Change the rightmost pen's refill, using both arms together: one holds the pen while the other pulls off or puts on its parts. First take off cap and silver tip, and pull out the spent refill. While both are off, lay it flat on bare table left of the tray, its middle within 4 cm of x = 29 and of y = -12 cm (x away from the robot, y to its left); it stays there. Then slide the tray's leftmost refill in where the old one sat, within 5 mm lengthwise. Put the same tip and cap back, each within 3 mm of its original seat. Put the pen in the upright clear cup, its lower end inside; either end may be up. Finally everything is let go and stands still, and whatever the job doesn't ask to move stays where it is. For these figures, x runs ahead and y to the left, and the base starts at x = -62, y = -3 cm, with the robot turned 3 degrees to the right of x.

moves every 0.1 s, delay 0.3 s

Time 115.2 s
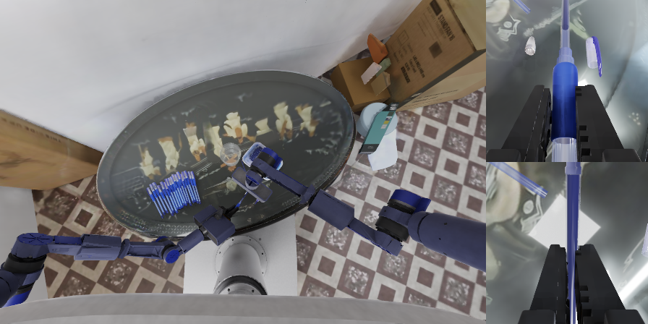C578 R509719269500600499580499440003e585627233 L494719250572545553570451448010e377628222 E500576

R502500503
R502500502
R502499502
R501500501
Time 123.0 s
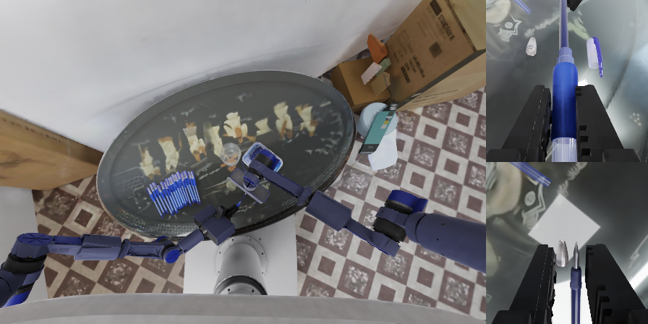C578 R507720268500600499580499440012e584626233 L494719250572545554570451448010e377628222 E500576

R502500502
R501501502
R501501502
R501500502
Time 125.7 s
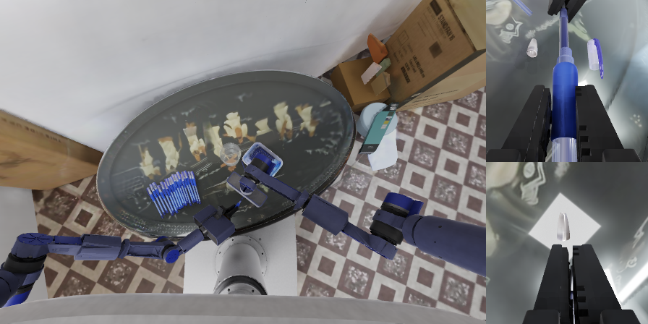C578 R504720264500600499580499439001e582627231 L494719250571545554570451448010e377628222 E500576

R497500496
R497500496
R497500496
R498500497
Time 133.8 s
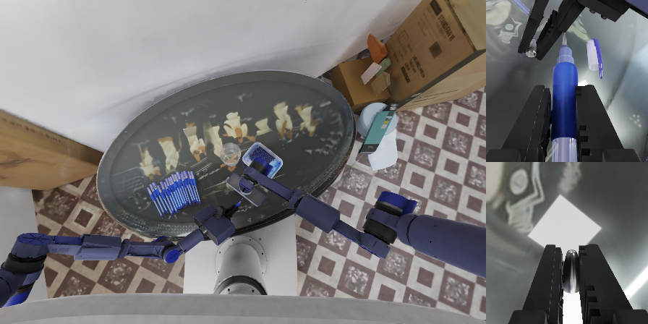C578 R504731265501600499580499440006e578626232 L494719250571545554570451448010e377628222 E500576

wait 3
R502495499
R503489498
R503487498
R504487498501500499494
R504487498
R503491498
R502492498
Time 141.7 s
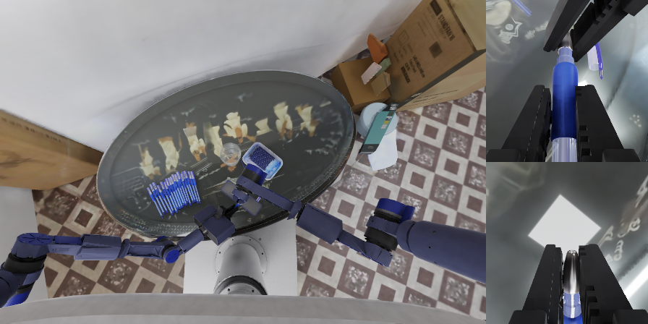C578 R500720257502600501580499440006e578627228 L494719250572545554570451448010e377628222 E500576

R499500498
hold
hold
hold
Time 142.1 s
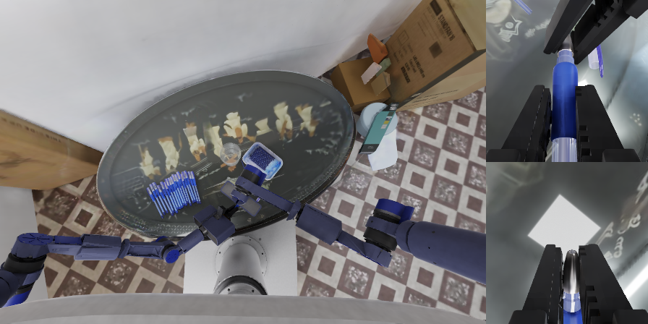C578 R499720257501600501580499440006e578627227 L494719250571545554570451448010e377628222 E500576

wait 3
R500500499501500499515
R500500499501500499515
R499500500500500500509
hold
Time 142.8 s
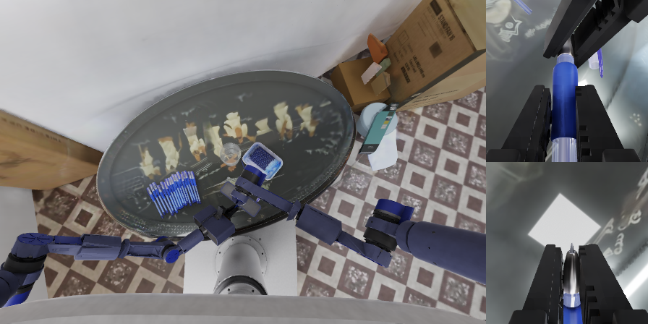C578 R499720257502600501580500440011e578627227 L494719250571545554570451448010e377628222 E500576

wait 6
R504500505
R508500510
R509500511
R509500511
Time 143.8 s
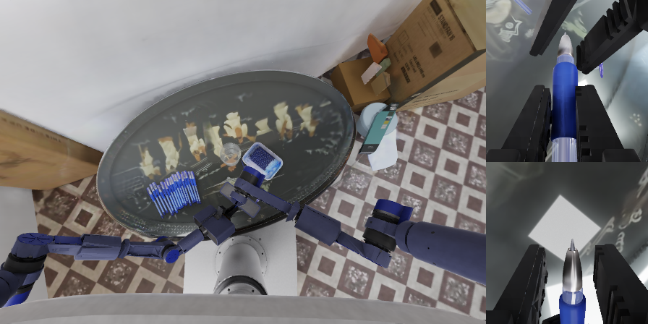C578 R499720256502600501580499440019e578627228 L494719250571545554570451448010e377628222 E500576

R509500511
R508501509
R507501506499501501500
R507501505
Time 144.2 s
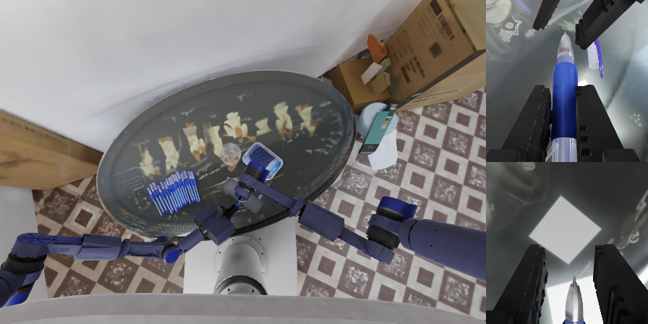C578 R502719261501600501580500440019e580627229 L494719250571545554570451448010e377628222 E500576

R511503501
R512505497
R510505497
R509504497
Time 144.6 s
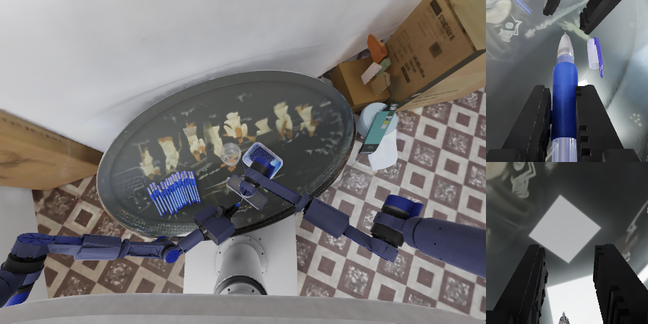C578 R506720263501600500579500439019e584627230 L494719250571545554570451448010e377628222 E500576

R510503497
R510503497
R509503498
R507503498
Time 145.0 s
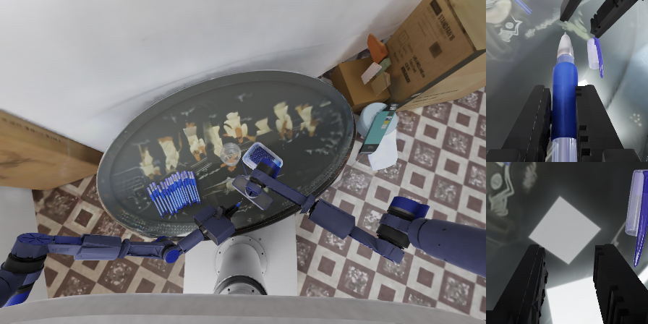C578 R510721262501600501579500439019e587628229 L494719250571545554570451448010e377628222 E500576

R507503498
R506502498
R506502498
R505502498
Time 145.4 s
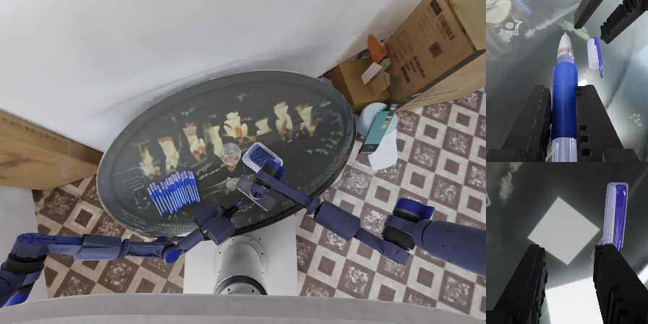C578 R513723261501600501579500439019e591629228 L494719250571545554570451448010e377628222 E500576

R505502498
R504501499
R504501499
R503502499
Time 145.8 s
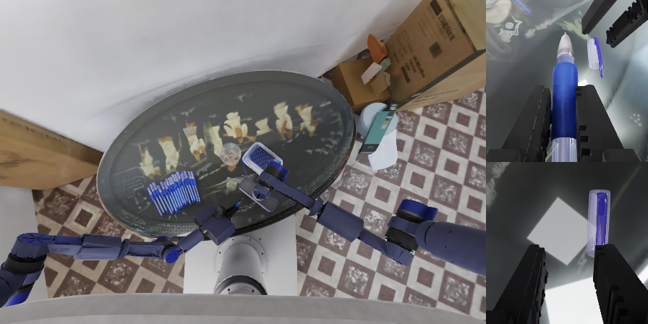C578 R515723260501600501579500439019e592629227 L494719250571545554570451448010e377628222 E500576

R503502499
R502502499
R502502500
R502501500
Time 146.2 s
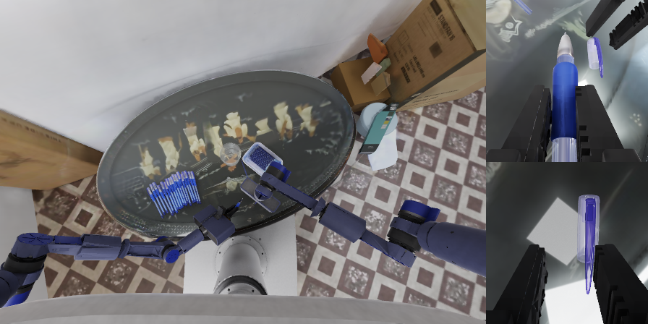C578 R516724260501600501579500439019e594629227 L494719250571545554570451448010e377628222 E500576

R502501499
R502502499499500500500
R502502500
hold
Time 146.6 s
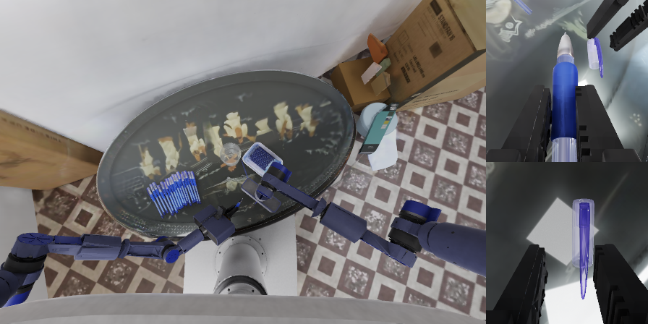C578 R517724260501600500579500439019e594629227 L494719250571545554570451448010e377628222 E500576

R499502500
R499502500
R499502501
R499502501
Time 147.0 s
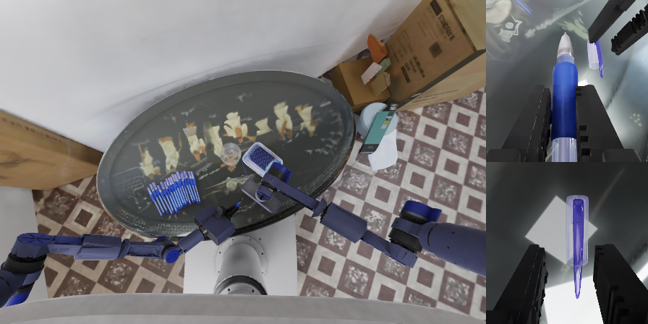C578 R518725259501600500579499439019e594629227 L494719250571545554570451448010e377628222 E500576

hold
hold
hold
hold
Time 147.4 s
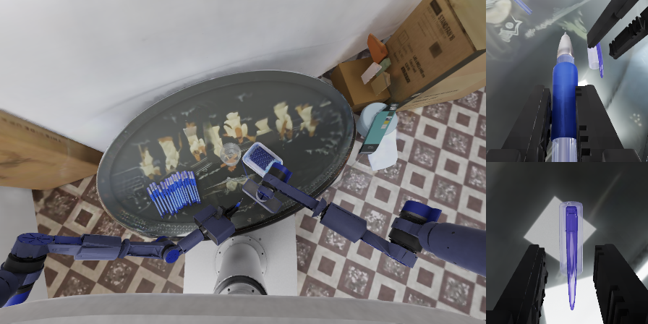C578 R518726259501600499579499439019e594629227 L494719250571545554570451448010e377628222 E500576

hold
R500502500
R500504500
R501504500
R501503500
R500502500
R500502500
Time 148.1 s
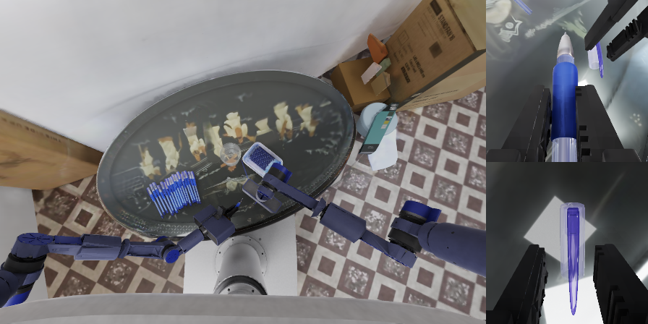C578 R518727259501600499579499439019e594629227 L494719250571545554570451448010e377628222 E500576

R500502500
R500502500
R501503500
R501503500
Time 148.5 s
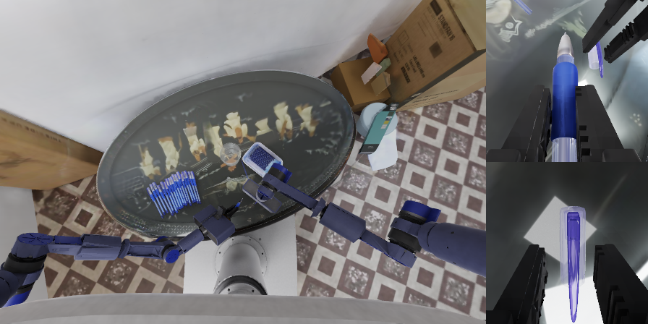C578 R518728259501600499579499439019e594629227 L494719250571545554570451448010e377628222 E500576

R500502500
R500502501
R500502500
R500502500
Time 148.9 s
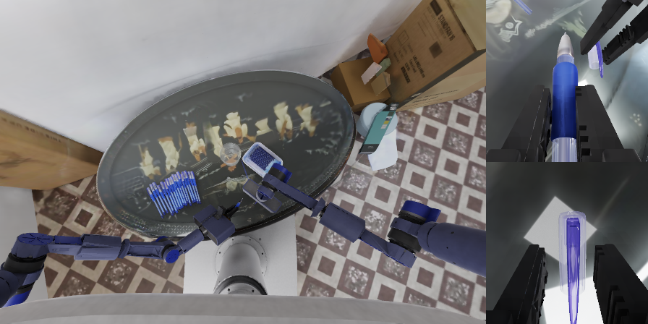C578 R518729259501600499579499439019e594629227 L494719250571545554570451448010e377628222 E500576

R500502500
hold
R500501501500499500480
R500501500500499500480
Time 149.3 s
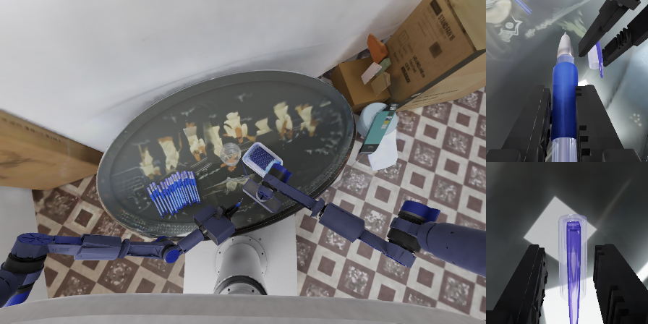C578 R518730259501600499579499439019e593629227 L494719250571545554570451448010e377628222 E500576

R500500500500500501491
R500500500500500500491
R500500500500500500491
hold
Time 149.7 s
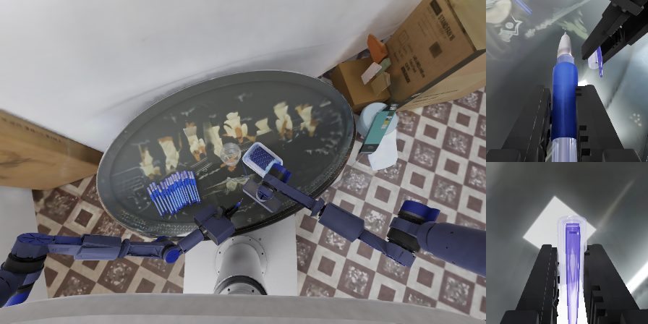C578 R518730260500600499580499440009e593629227 L494719250571545554570451448010e377628222 E500576

hold
hold
hold
R501494500499500501491
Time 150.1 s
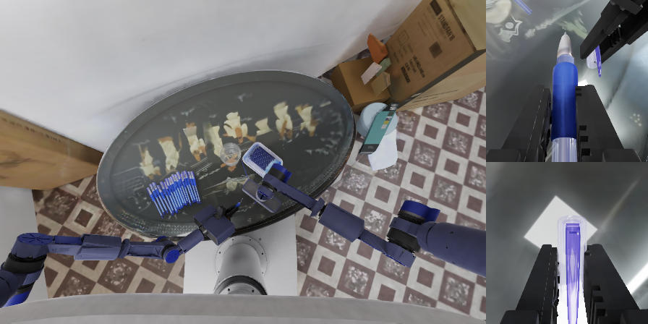C578 R518730260500600500580499440009e594629227 L494719250571545554570451448010e377628222 E500576

R502489501497500502491
R498491502497500502491
R491493503498500502491
R488493504498500502491
R491495503
R492495503498500501491
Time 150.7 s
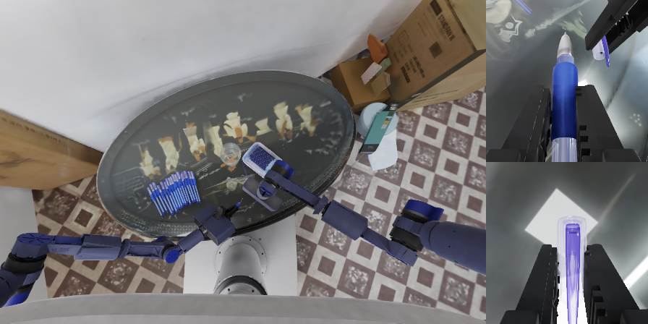C578 R517727260497600496580500440009e594629228 L494719250571545554570451448010e377628222 E500576

R491495503497500501491
R490495504497501502491
R491495504
R493495503498500501491
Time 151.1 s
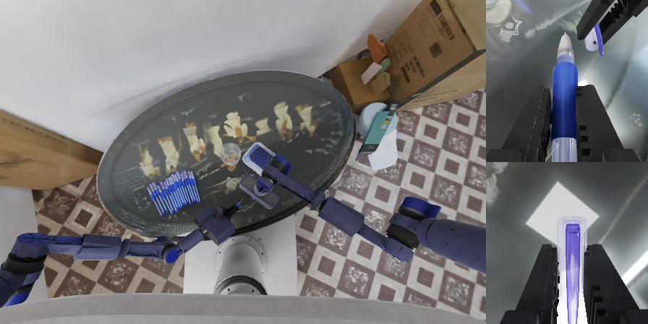C578 R513724262495600493580499440009e592628230 L494719250571545554570451448010e377628222 E500576

R493496503
R494497503499500501491
R494497502499500502491
R495497502
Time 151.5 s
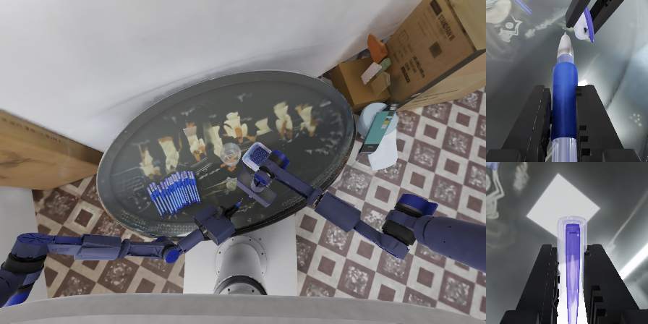C578 R509722263494599490579499439009e589628231 L494719250571545554570451448010e377628222 E500576

R496497502499500501491
R497498501
R497499500
R496499500499500500491
